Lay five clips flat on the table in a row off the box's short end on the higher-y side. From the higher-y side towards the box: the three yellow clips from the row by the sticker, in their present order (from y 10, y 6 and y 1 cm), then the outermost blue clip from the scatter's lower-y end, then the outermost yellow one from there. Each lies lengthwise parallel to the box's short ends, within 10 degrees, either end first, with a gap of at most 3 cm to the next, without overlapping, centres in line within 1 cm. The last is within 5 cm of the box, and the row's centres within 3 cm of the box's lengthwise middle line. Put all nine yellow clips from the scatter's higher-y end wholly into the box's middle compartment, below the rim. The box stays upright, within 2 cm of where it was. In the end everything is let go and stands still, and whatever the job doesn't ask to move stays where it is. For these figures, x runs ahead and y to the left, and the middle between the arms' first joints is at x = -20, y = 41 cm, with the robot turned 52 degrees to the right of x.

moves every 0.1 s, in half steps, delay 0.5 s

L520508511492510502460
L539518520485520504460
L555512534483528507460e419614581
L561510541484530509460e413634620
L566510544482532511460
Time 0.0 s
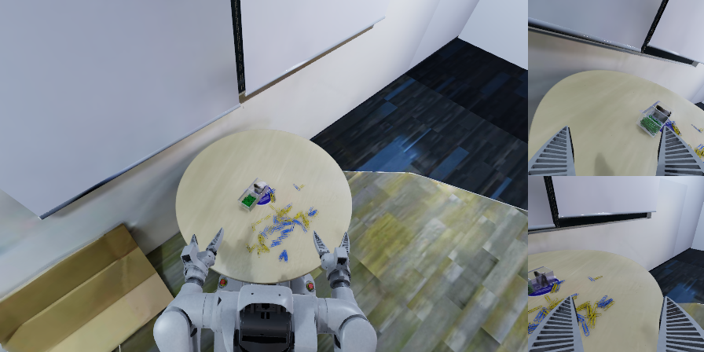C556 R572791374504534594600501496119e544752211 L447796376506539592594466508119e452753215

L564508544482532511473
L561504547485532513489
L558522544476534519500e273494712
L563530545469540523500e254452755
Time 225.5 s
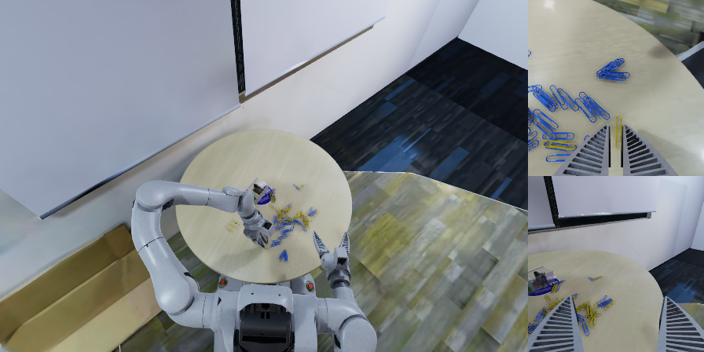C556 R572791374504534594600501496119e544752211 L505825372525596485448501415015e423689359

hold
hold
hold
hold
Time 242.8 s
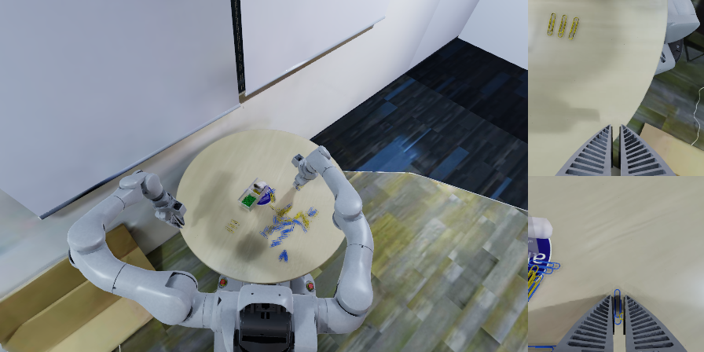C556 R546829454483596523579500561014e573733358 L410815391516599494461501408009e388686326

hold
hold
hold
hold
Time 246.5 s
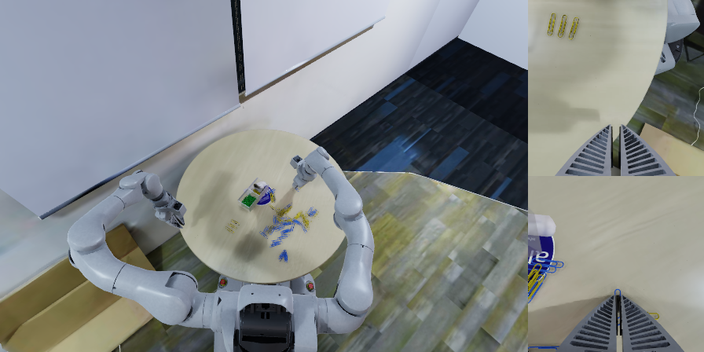C556 R544829452483596522579500561004e575732358 L410815391516599494461501408009e388686326

R501492504
R501492504
R501492504
R501492502
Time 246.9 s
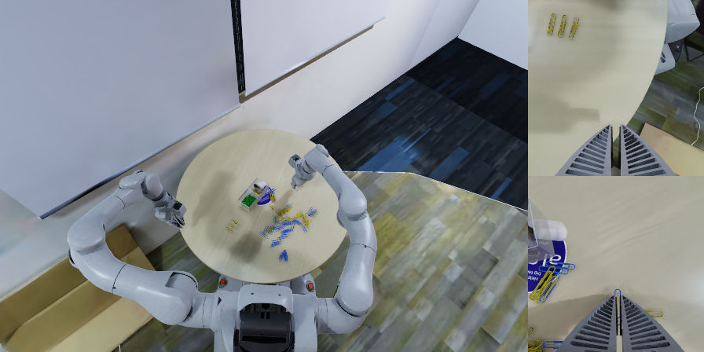C556 R542825451483596522579500561004e577730358 L410815391516599494461501408009e388686326

R501494502
hold
hold
hold
hold
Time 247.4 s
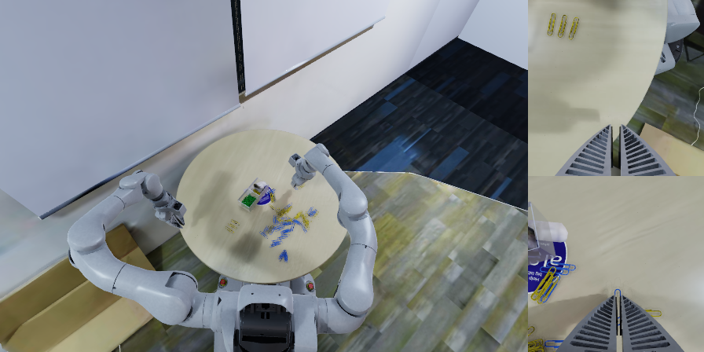C556 R542824451483596523579500561004e577729358 L410815391516599494461501408009e388686326

R482500480500498500500
R464498462
R456504446500494500500
R456508442498494501500
R456510440498494501500
R474508460
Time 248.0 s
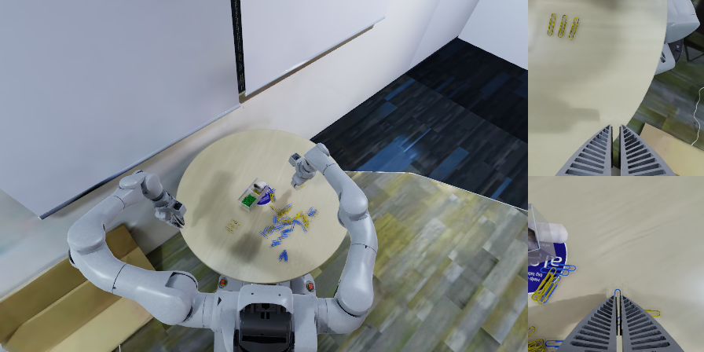C556 R540823451483596524579499561004e578730358 L410815391516599494461501408009e388686326

R472508458498494499500e515492496
R459504451498494499500e516490498
R450496454502492499500
R469498471
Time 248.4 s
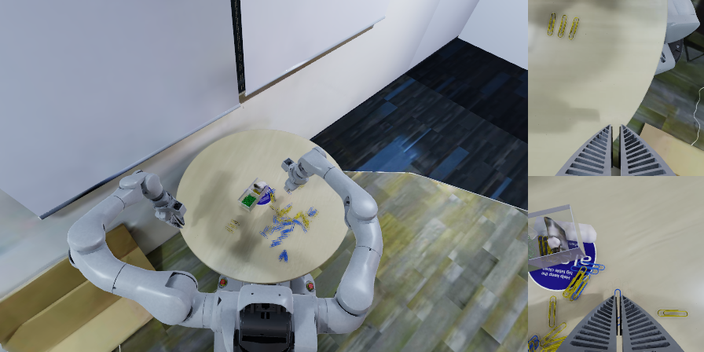C556 R530822441481595523577499564004e583731357 L410815391516599494461501408009e388686326

R469504463500496500500
R459504451500494500500e512490499
R450506439498490501500e510486499
R470494473
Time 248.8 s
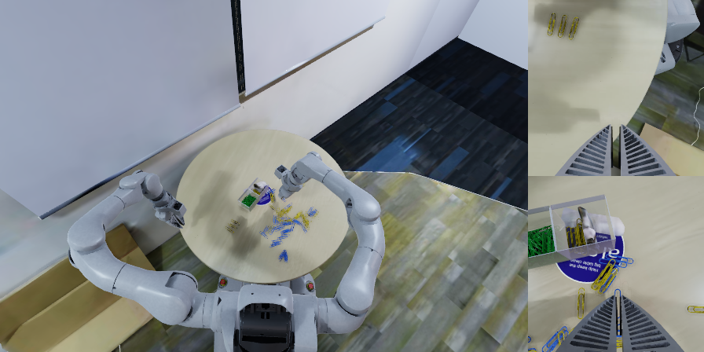C556 R523822432481596522574499567004e585731356 L410815391516599494461501408009e388686326

R468498469502496499500
R458502454500494500500
R447504444498492501500e497488503
R463504465e497482505
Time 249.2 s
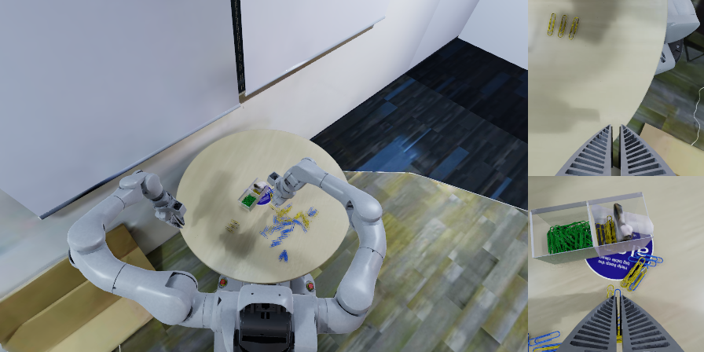C556 R515823423480596520571500570004e587731355 L410815391516599494461501408009e388686326

R459496474502494499500
R448498465502492499500
R438504451500490500500
R459506466
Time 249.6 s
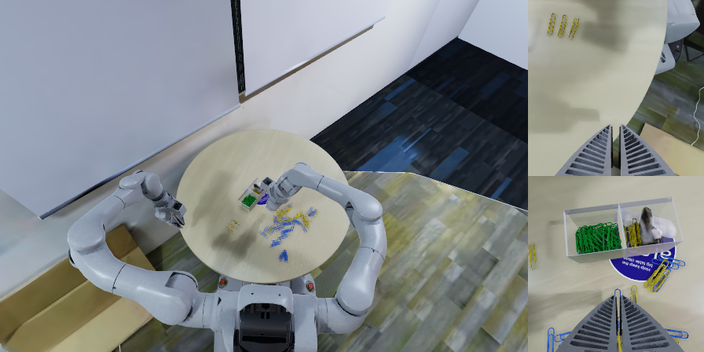C556 R507823414479596519568500573004e586730356 L410815391516599494461501408009e388686326

R454508476500496500500
R440512478500494500500
R427512477498492501500
R454510484e465492508
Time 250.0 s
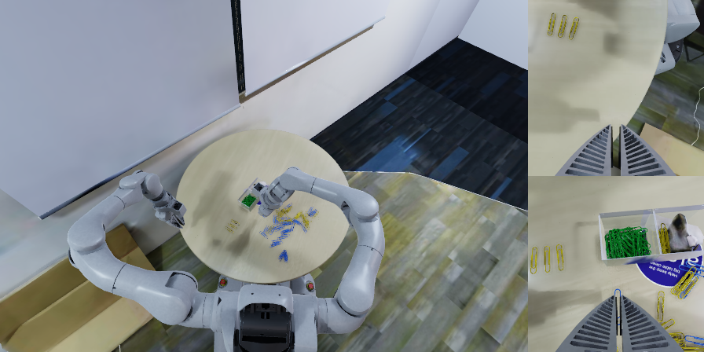C556 R498822408478596519565499576004e583729357 L410815391516599494461501408009e388686326

R458512497498496501500e459492508
R451508516500496500500
R451510516
R463512508501496498500
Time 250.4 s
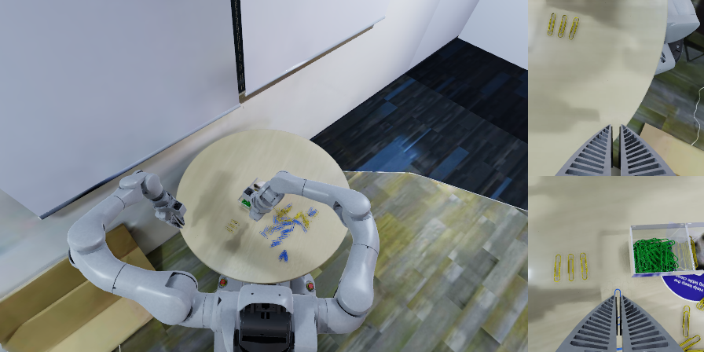C556 R487822405477596519562499579004e577729358 L410815391516599494461501408009e388686326

R473512506
R485510500
R494516500
R496522501499498498500e490494501
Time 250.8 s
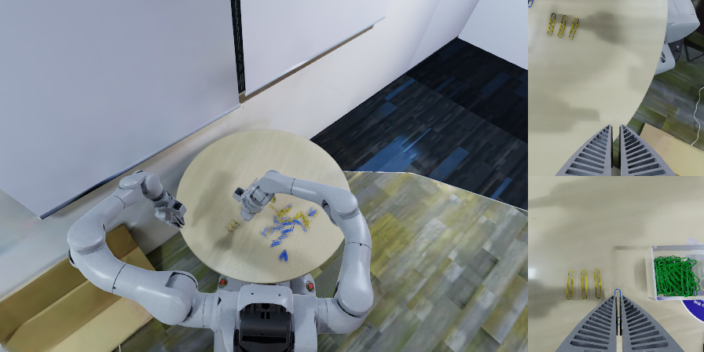C556 R478823406476596517560500580004e568728360 L410815391516599494461501408009e388686326

R496522499e490494501
R491510507
R495512505
R495514504
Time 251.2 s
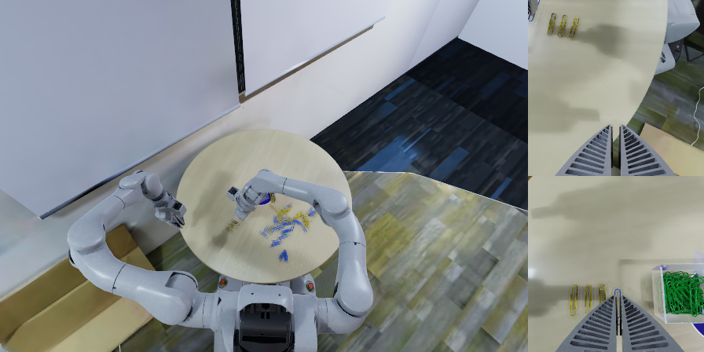C556 R473824408476595518559499581004e562728360 L410815391516599494461501408009e388686326

R494516502
R496516499500498500500
R498514499
R500510500
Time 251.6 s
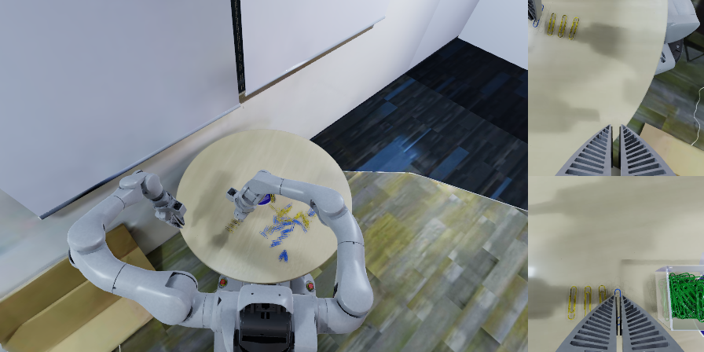C556 R473827408477596517558499581004e560728360 L410815391516599494461501408009e388686326

R502508499
R502506499
R502506499
R502506499
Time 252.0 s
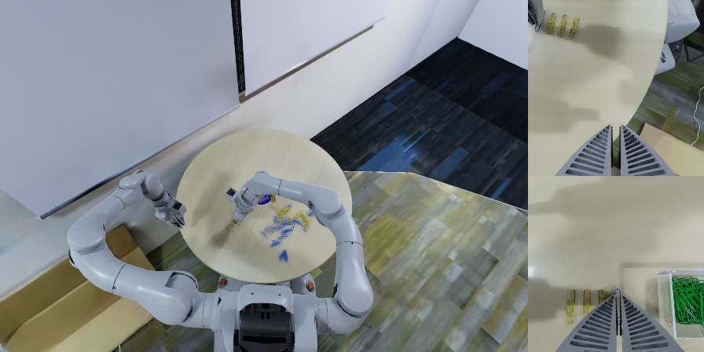C556 R471828408476596517558500582004e559729360 L410815391516599494461501408009e388686326

R502504499
hold
hold
hold
R500502500500500500506
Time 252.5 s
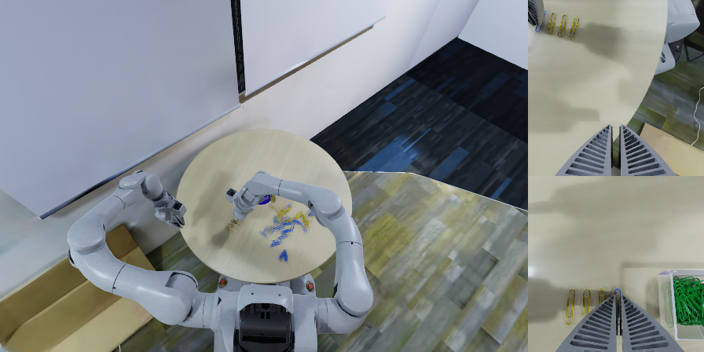C556 R472829408476596517558500582004e559729360 L410815391516599494461501408009e388686326

R500502500500500500506
hold
hold
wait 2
R508476498498496499500
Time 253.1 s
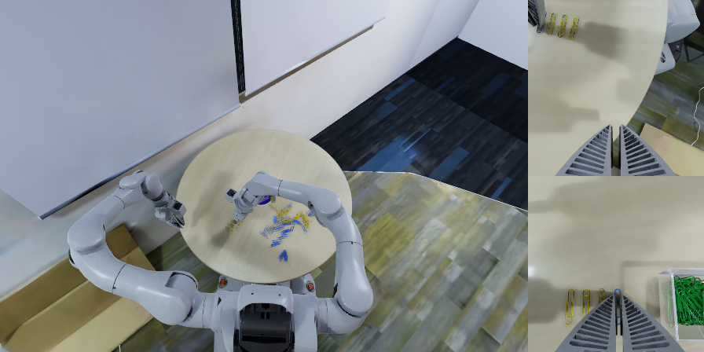C556 R472829408477596517558499582008e559729360 L410815391516599494461501408009e388686326

R513454494496490495500
R541460490497484490500
R557474482495480491500
R570486476495478489500
R576490491494478487507
R578492503494476487507e519444503
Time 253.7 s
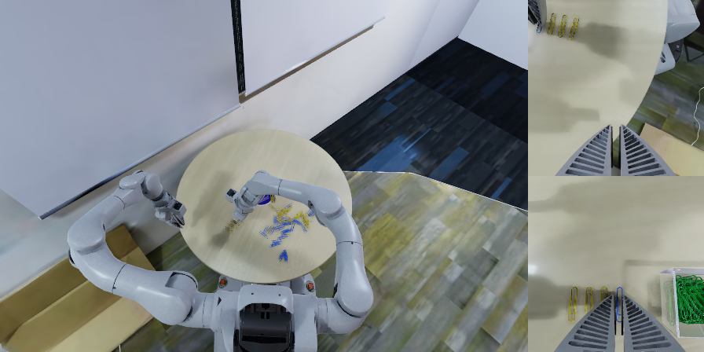C556 R473826407478596515555500583008e560727360 L410815391516599494461501408009e388686326

R568492506497480488505e513442503
R553482526499478490500
R556488536498474486500
R542490532499480488500
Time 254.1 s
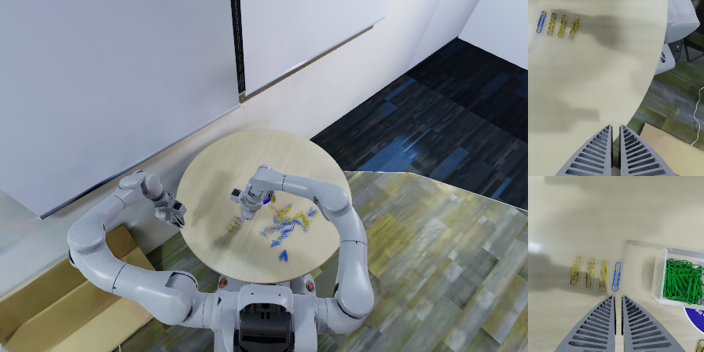C556 R485823403483598508541500591011e564719361 L410815391516599494461501408009e388686326

R536490533499478490500
R548492545498472486500
R534492538499478490500
R527492538501478489500
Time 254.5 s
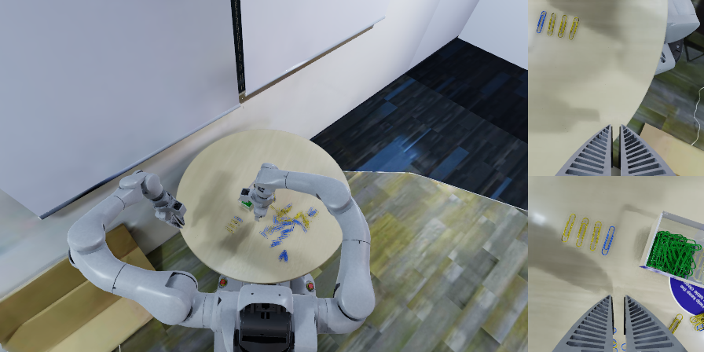C556 R501824406492600502525500597015e565712361 L410815391516599494461501408009e388686326

R542496544501474487500
R529494537501480489500
R529496537501480489500
R542498544501474487500
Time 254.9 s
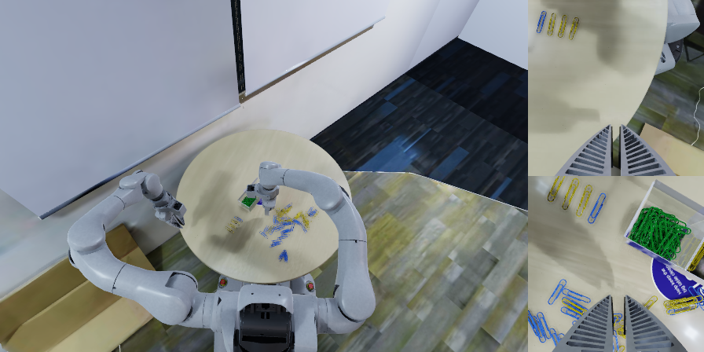C556 R510823413501600500509500600015e562708361 L410815391516599494461501408009e388686326

R530500533501478489500
R530500533501478489500
R543500542503474487500
R535500534504480491500
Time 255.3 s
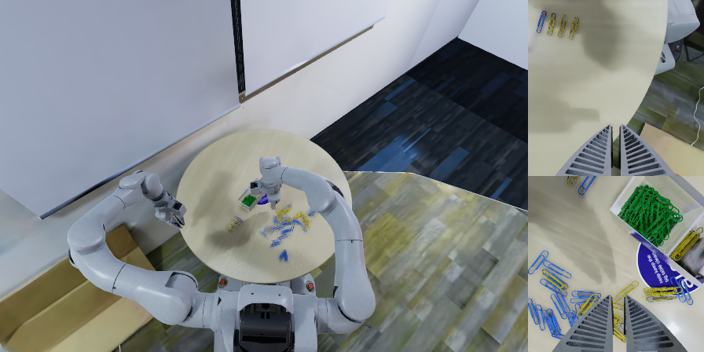C556 R518823421510600501493500600015e559709361 L410815391516599494461501408009e388686326

R533502534504480491500
R546500545504474486500
R537500535503478489500
R535502534504480491500
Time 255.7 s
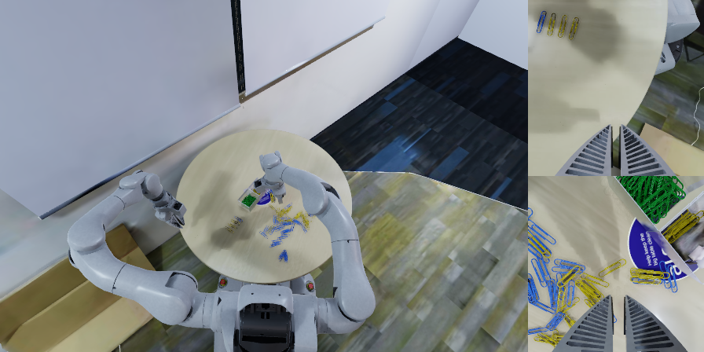C556 R528823429519598505476500597015e558711361 L410815391516599494461501408009e388686326

R546502545506476490500
R544502544506478490500
R542500540506482492500
R540500539506484492500
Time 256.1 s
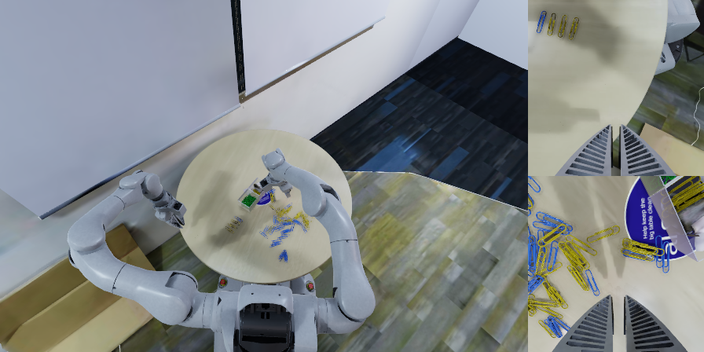C556 R536823437525596511461500592015e559713361 L410815391516599494461501408009e388686326

R539500535505486495500
R529500529503488497500
R523500523503490497500
R517506516503494497500
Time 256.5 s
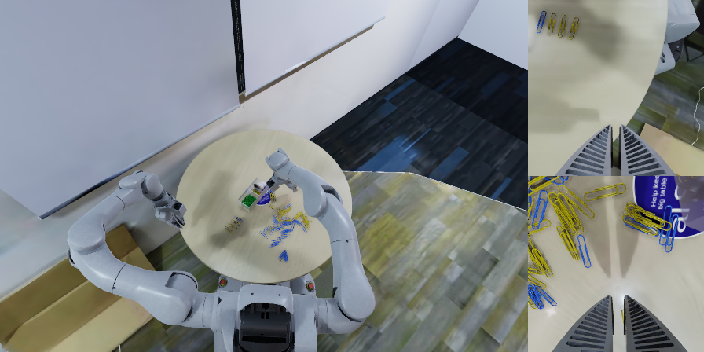C556 R545823446530593519447500585015e561714361 L410815391516599494461501408009e388686326

R513510511
R511510509500498500500
R509508510502496499500
R507508509
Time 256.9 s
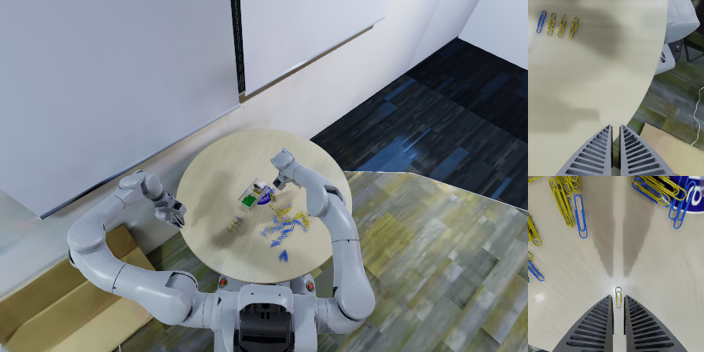C556 R552823452532591525439500579015e563714361 L410815391516599494461501408009e388686326

R508506506e502516499
R508506508501498498500
R505508505
R501506504
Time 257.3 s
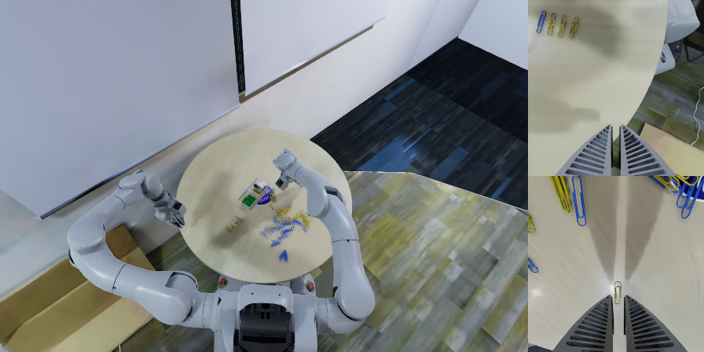C556 R554825453532591526437500578015e563716361 L410815391516599494461501408009e388686326

hold
hold
R496498501
R496498501
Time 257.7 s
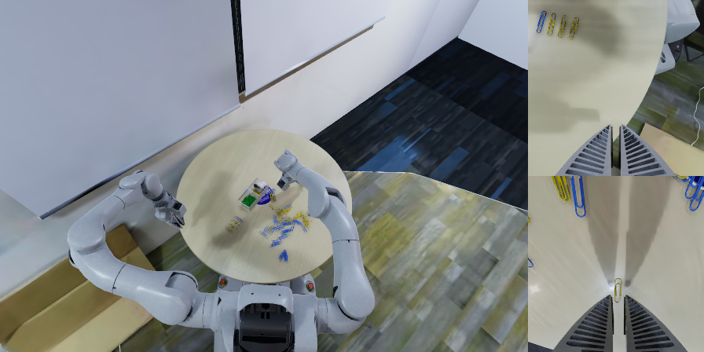C556 R556826455533590528436500577015e564718361 L410815391516599494461501408009e388686326

hold
hold
hold
R498504499
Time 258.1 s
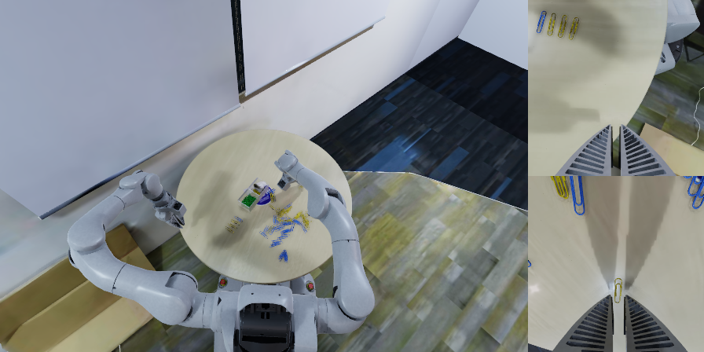C556 R556827455533590527436500577015e564719361 L410815391516599494461501408009e388686326

R497508497
R497508497501502502500
R498506499
R498506499
R500508500
R500506500
R498504501
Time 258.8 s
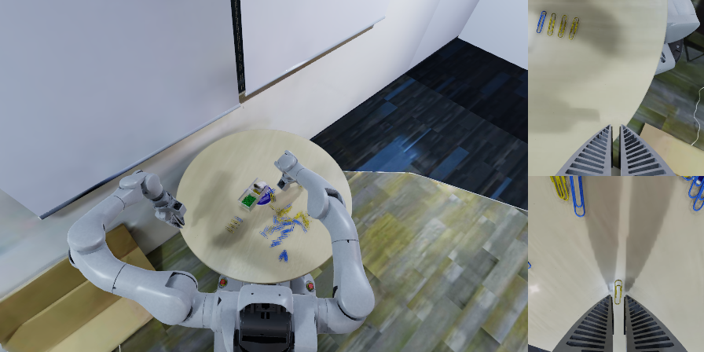C556 R556828455533590527436500577015e564719361 L410815391516599494461501408009e388686326

hold
R498502501
R499502502
R498502501
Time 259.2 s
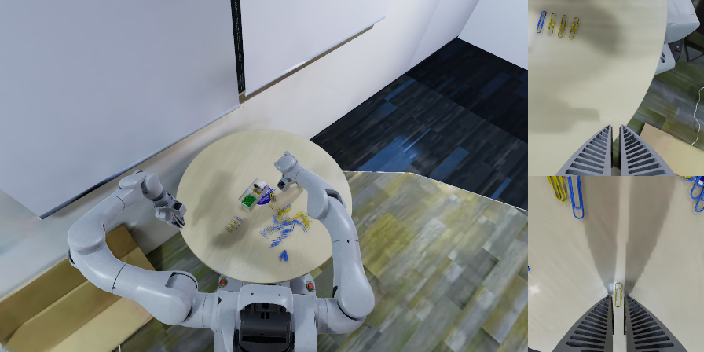C556 R556829454533590527437500577015e564720361 L410815391516599494461501408009e388686326

R498502501
hold
hold
hold
hold
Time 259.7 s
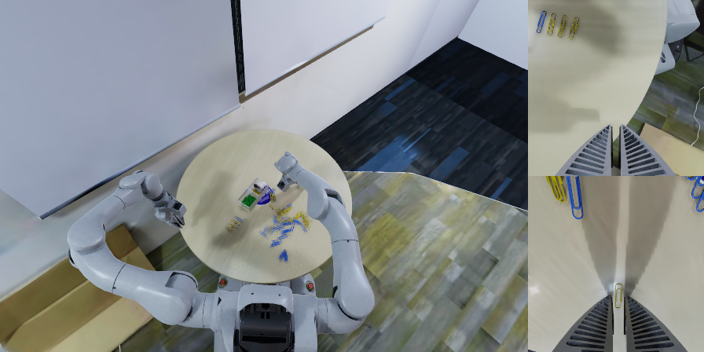C556 R556829455533590527437500577015e564720361 L410815391516599494461501408009e388686326

hold
R500502500
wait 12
R500502500500500500491
R500502500500500500491
hold
hold
R498498501
R498496501
R500488500
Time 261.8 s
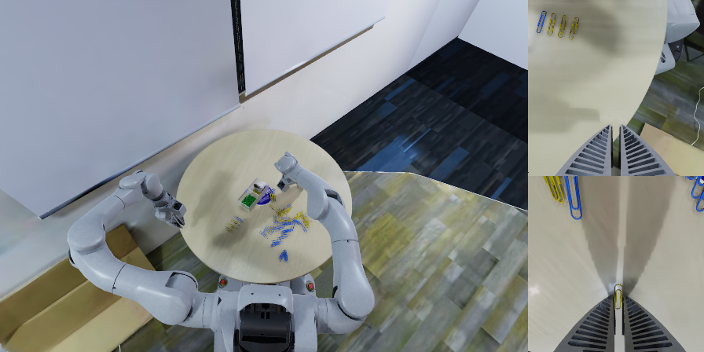C556 R556830455533590527437499578004e564720361 L410815391516599494461501408009e388686326

R500480500
R482468501
R464458504
R472470504
R490486503
R500494500
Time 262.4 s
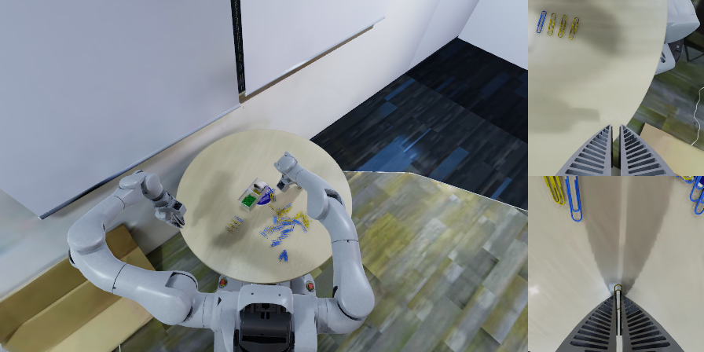C556 R555828454532591527436499577004e563720361 L410815391516599494461501408009e388686326

R502496501
R502496501
hold
hold
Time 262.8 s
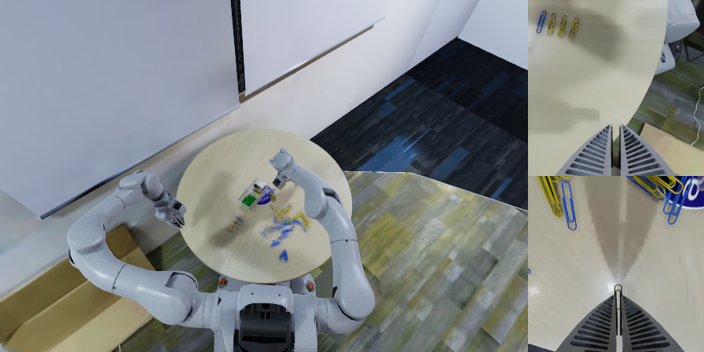C556 R550824455532591528437499577004e561718361 L410815391516599494461501408009e388686326

hold
R481498483499492498500
R463498465500486500500
R458494456500476500500
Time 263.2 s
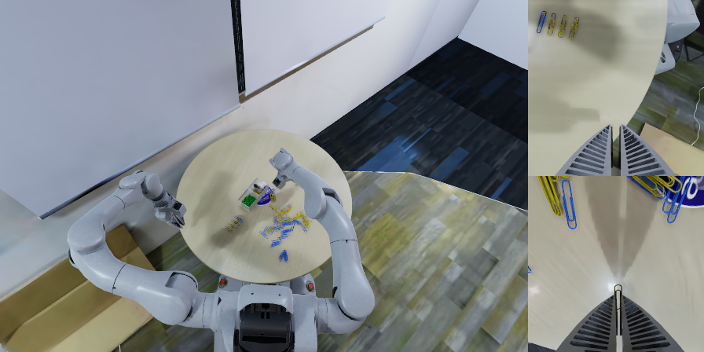C556 R550823455533590527437499578004e561715361 L410815391516599494461501408009e388686326

R458490456502470499500
R475490472501476498500
R479492471501474498500
R466494462501466498500
R480494472501478498500e517472495
R483494478502478499500e519478495
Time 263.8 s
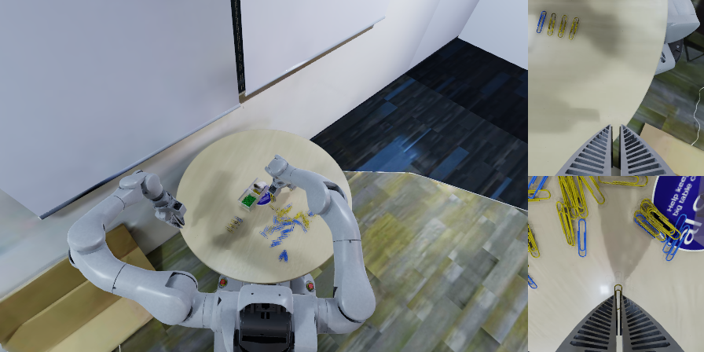C556 R539824445527591532425499566004e563706361 L410815391516599494461501408009e388686326

R467498466502468501500
R458496456500462500500
R465494458501462498500
R465496458501460498500
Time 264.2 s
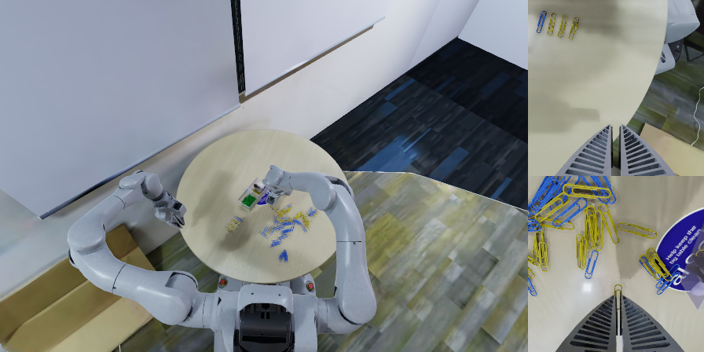C556 R533823439522591536414500550004e565696360 L410815391516599494461501408009e388686326

R463498457499460498500
R463498458500460500500e512478492
R463500458500460500500e514482492
R463500457500462500500
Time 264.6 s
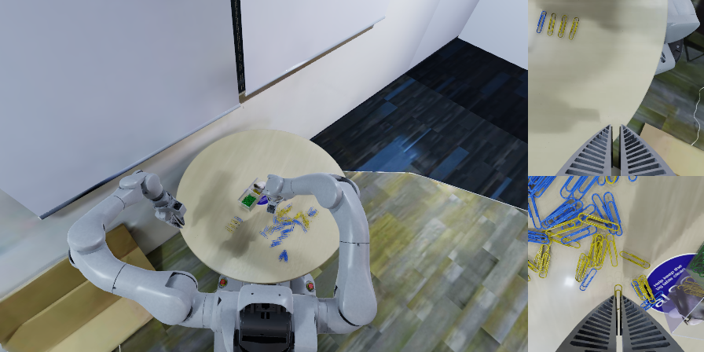C556 R524823431511591541404499527004e567690358 L410815391516599494461501408009e388686326

R460498455500462500500
R463500457499460498500
R461500457499460498500
R459502458499460498500
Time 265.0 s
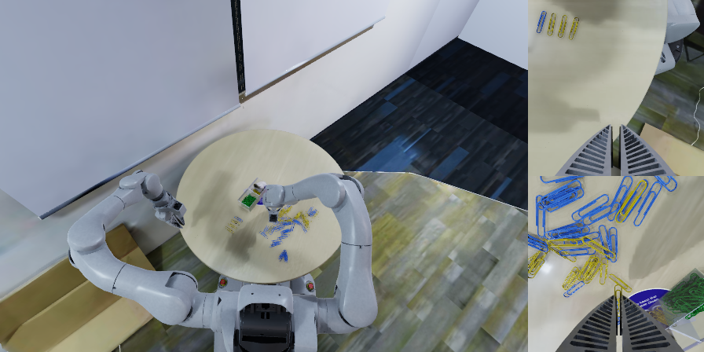C556 R515823422499590543400499498004e568684356 L410815391516599494461501408009e388686326

R458502460499460498500
R453504466499462498500e494500500
R448504469499462498500e490506503
R433506484500460500500
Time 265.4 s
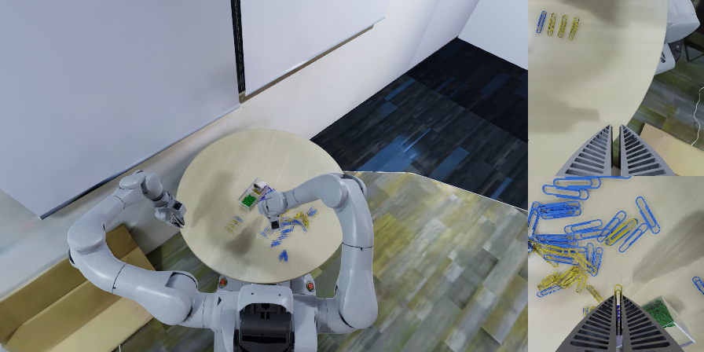C556 R505822414487590541404499470004e567680355 L410815391516599494461501408009e388686326

R431508499500460500500
R456506500500476500500
R468508511500482500500
R464510521500480500500
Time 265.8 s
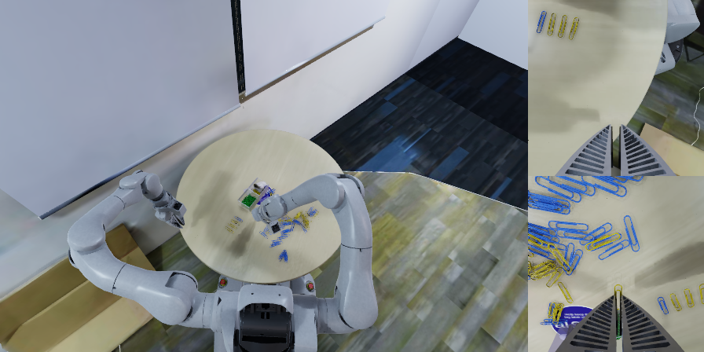C556 R495822407477590536416500445004e565679354 L410815391516599494461501408009e388686326

R469512521500480500500e493536512
R477512515499484498500e499536513
R486508508498492501500
R491512507498494501500
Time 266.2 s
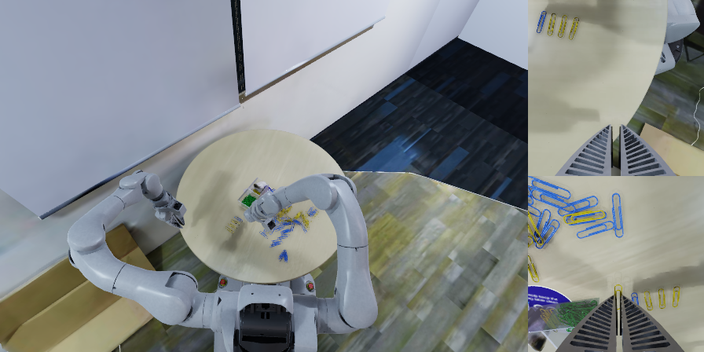C556 R484823408469590530429500429004e561682356 L410815391516599494461501408009e388686326

R493516506500494500500
R497518503
R501518502499496498500
R500514506e508526508
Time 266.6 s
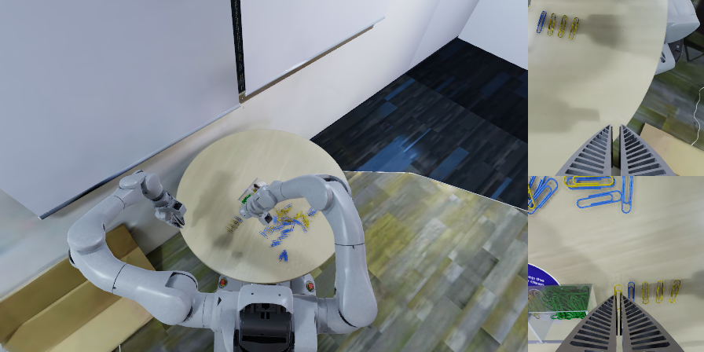C556 R478824411467590527438500422004e559687357 L410815391516599494461501408009e388686326

R502516506499496498500e512526507
R499514502
R499512502498496501500
R498508501
